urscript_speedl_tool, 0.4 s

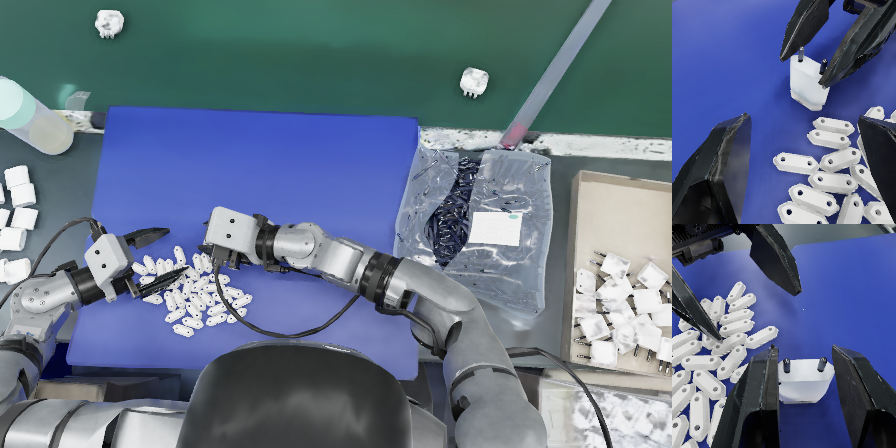R -190 679 137, -90 41 17, 19 0 98, 29. L -240 679 115, 78 43 46, 52 -1 -86, 59. Camera 725, 0 97 22, 100 0 0

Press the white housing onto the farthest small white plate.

speedl(in_tool([-0.013, 0.000, 0.006, 0.00, 0.00, 0.00]), a=5) # right
rq_move(166) # right
speedl(in_tool([0.000, 0.000, 0.000, 0.00, 0.00, 0.00]), a=5) # left
rq_move(66) # left
